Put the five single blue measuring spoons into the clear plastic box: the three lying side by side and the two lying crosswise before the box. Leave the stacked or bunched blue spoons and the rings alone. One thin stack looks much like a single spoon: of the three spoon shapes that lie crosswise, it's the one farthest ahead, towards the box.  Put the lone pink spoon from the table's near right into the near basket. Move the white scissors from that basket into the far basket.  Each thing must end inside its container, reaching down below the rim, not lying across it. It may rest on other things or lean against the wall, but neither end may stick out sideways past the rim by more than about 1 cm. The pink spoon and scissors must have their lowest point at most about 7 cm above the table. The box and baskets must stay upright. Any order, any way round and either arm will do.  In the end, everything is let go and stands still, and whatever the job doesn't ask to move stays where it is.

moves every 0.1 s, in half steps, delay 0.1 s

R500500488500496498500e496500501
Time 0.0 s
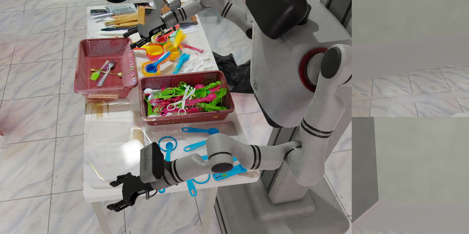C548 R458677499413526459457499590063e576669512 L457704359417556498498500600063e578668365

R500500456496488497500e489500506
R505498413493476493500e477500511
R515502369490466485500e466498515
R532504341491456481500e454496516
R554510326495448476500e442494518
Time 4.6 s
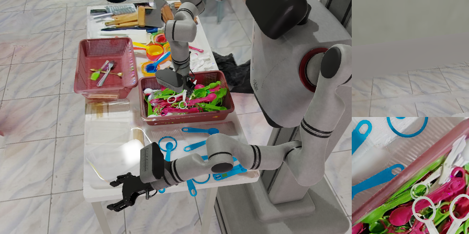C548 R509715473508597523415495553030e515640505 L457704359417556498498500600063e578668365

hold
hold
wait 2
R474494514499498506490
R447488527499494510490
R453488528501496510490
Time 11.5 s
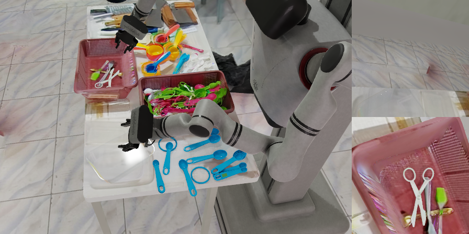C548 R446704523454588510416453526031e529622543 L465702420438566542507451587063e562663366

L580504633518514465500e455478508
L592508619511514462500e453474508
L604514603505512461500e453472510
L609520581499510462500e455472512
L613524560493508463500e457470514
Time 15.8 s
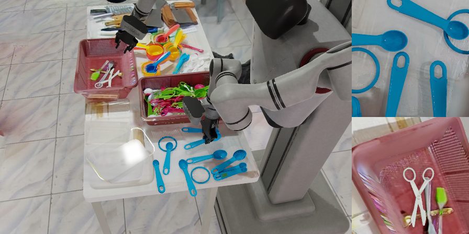C548 R446704523454588510416453526031e529622543 L530733431494600498465500594013e535641381

L498456498e482466498
L498488498e490480499
hold
hold
hold
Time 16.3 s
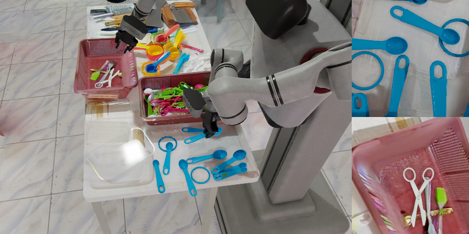C548 R446704523454588510416453526031e529622543 L530728431493600498465500594013e532636380

hold
L471492494502496504490
L442486485505494509490
L448488487503494508490
L450490486503494508490
L440488488505492509490
L427486481506490511490
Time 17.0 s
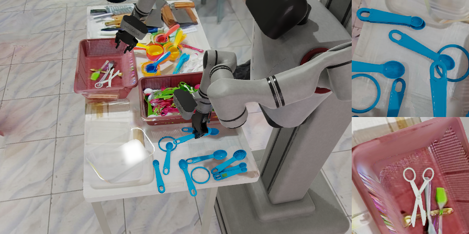C548 R446704523454588510416453526031e529622543 L516725427486599500460494592013e532633376

L454492490503494506490
L454494488503494506490
L442492487505494509490
L427492479506490511490
L456496488503494508490
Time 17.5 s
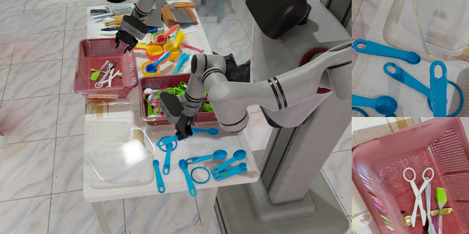C548 R446704523454588510416453526031e529622543 L500723423478598503455487588013e531631371

L456496488503494508490
L440496488503492510490
L425496480504490512490
L456496490503496506490
L456498488503494506490
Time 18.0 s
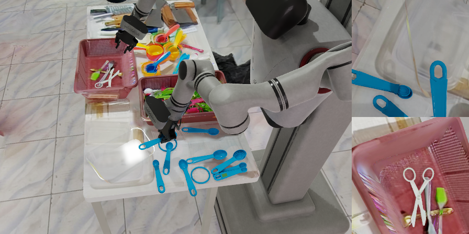C548 R446704523454588510416453526031e529622543 L488722420472596504452482586013e531631369

L440498486505492509490
L429496483504490512490
L458498487501494506490
L459508493503496506490
L444518491505494507490
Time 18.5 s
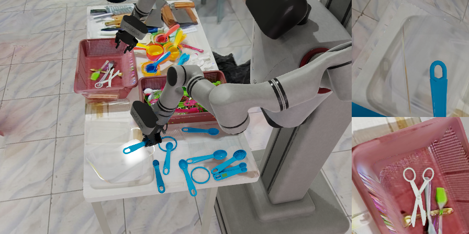C548 R446704523454588510416453526031e529622543 L473723416464593505448476582013e532631371

L435522484503492510490
L465514494503494506490
L473528497
L463546495500498502490
L471542496502496502490
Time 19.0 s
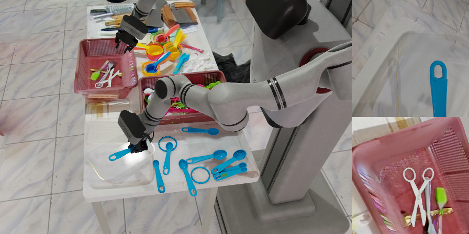C548 R446704523454588510416453526031e529622543 L461731412460591504446473580013e532635376

L485534508
L488536502
L495522505502498500514
L501506508502498500513
L501498506500500500510
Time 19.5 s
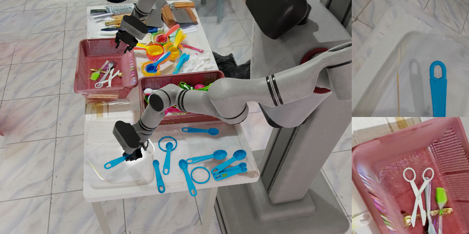C548 R446704523454588510416453526031e529622543 L459736413459591504446472579023e533637382

L502498502
L506474503
L512452500
L522440499
L536438499
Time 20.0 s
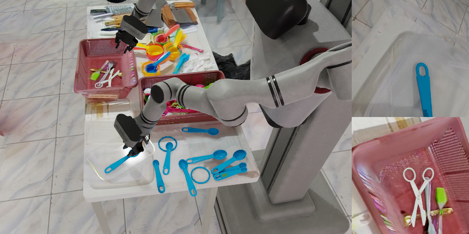C548 R446704523454588510416453526031e529622543 L463725415460591505445471579024e532633376

L545438504498502500496e490458453
L547442502e491458463
L526466501
L503490496
L499500496
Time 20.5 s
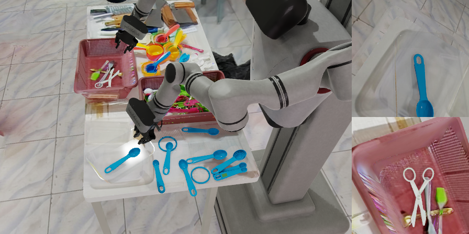C548 R446704523454588510416453526031e529622543 L471716417460591505446472579021e530627368

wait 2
L506504499500502498500e502502498
L525512503499508494500e503506494
L554522511500516488500e508512485
L579528516502526482500e511516478
L597530520503532477500e515520472
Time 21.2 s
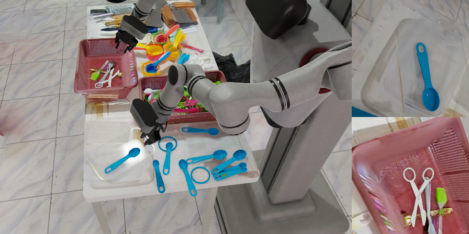C548 R446704523454588510416453526031e529622543 L480720419468594509455476586021e532629366

L610528522507536475500e518524469
L622522526511540474500e522526467
L627514528513542476500e526526464
L629504530515542478500e526526468
L625496528516542480500e526524468
